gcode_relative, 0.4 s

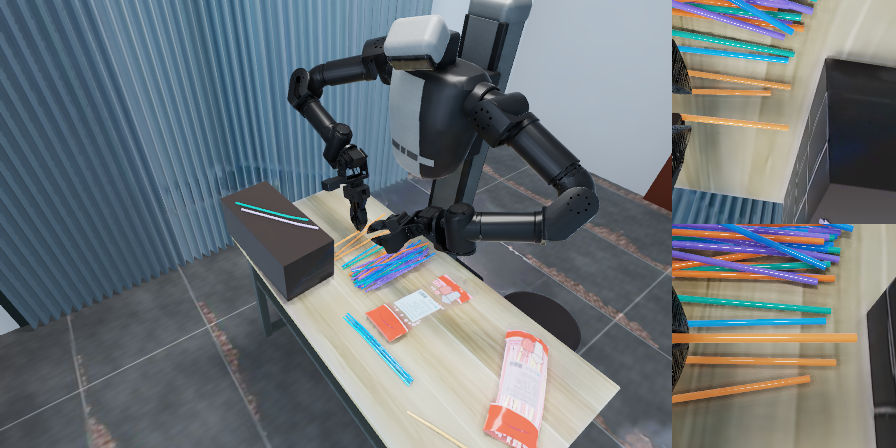R 232 -45 88, 7 30 -95, 9 -95 -29, 6. L 267 62 150, 19 -72 -67, 17 -65 74, 21. Camera 892 769 997, -43 -63 -65, -83 56 0

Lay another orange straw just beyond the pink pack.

T1 G91 G1 X-8.7 Y73.4 Z57.7 A19.8 B1.0 C8.8 S0.0
T2 G91 G1 X0.0 Y0.0 Z0.0 A0.0 B0.0 C0.0 S21.4
